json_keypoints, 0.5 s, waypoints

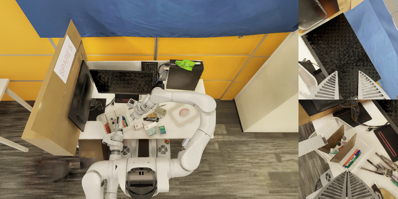R 412 80 265, 14 40 -91, 89 -46 -6, 0. L 390 166 294, 100 -4 0, -2 -50 87, 41. Camera -130 -25 1473, 49 -2 -87, -3 -100 1
{"right": {"points": [394.8, 32.0, 374.0, 403.2, 84.2, 265.9, 421.0, 75.1, 264.7]}, "left": {"points": [270.2, 170.6, 294.3, 389.6, 151.1, 320.6, 390.6, 181.6, 267.6]}}

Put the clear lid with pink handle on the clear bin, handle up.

{"right": {"points": [396.0, 42.9, 381.9, 405.4, 96.2, 274.3, 423.0, 86.9, 273.1]}, "left": {"points": [271.3, 168.4, 296.3, 390.5, 149.0, 324.4, 391.9, 178.1, 269.5]}}
